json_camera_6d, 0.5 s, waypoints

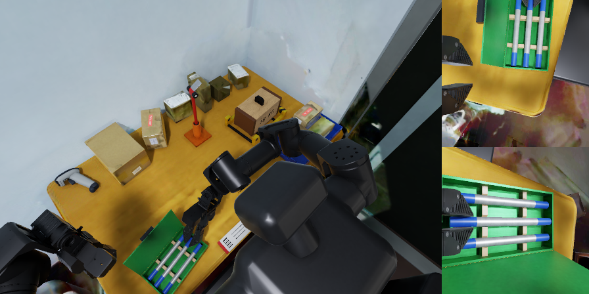R -117 355 926, -34 84 41, -80 -49 34, 16. L -333 342 713, 7 60 80, -54 70 -48, 27. Camera 1002, 0 -56 -83
{"right": {"position": [-0.117, 0.355, 0.926], "rotation": [-0.487, 0.219, -0.845, -0.804, -0.489, 0.337], "gripper": 0.016}, "left": {"position": [-0.333, 0.342, 0.713], "rotation": [0.841, 0.394, -0.370, -0.536, 0.698, -0.475], "gripper": 0.027}}

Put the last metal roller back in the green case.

{"right": {"position": [-0.117, 0.355, 0.926], "rotation": [-0.489, 0.218, -0.845, -0.804, -0.489, 0.338], "gripper": 0.027}, "left": {"position": [-0.333, 0.342, 0.713], "rotation": [0.841, 0.394, -0.370, -0.536, 0.698, -0.475], "gripper": 0.027}}
